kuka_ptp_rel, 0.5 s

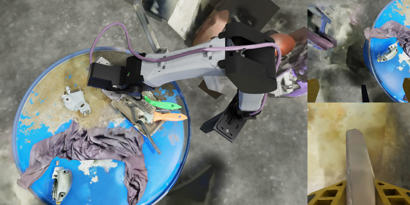R joints 32 111 74 -31 13 28, 387 -110 46, 43 0 -90, 3 -100 1, 25. L joints 13 77 97 -82 7 10, 278 354 308, 48 -2 -88, 1 -100 2, 94. Camera 164 10 742, 12 -22 -97, -79 -61 4

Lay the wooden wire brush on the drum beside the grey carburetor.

R: PTP_REL {A1 0.08, A2 -2.09, A3 4.10, A4 -6.06, A5 0.01, A6 -0.05}
R: GRIP(0.0)
